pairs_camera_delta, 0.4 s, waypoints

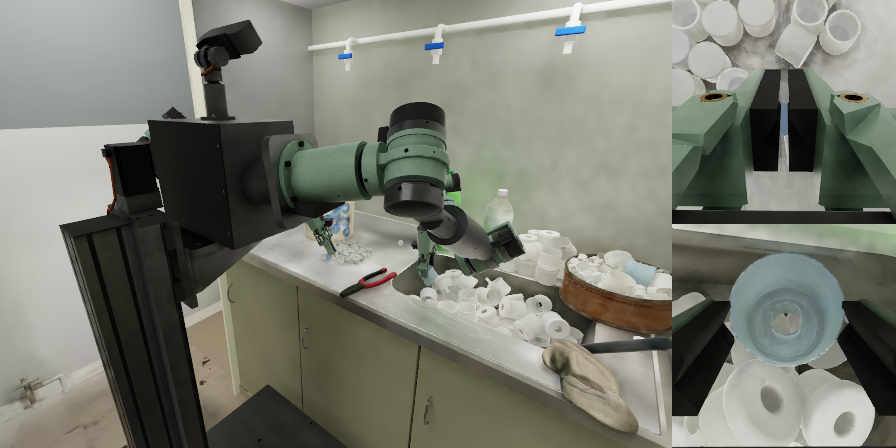R 328 162 1173, 15 84 51, 54 -51 68, 52. L -17 92 1164, 43 87 22, -20 33 -92, 4. Camera 658, 0 -94 -34

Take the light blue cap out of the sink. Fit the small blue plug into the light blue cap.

R: position x=-4 y=-81 z=-38 rotation rx=+0.7 ry=+0.3 rz=+0.2 grip=-41 | L: position x=-24 y=+1 z=+0 rotation rx=-0.1 ry=-12.6 rz=-4.3 grip=+1
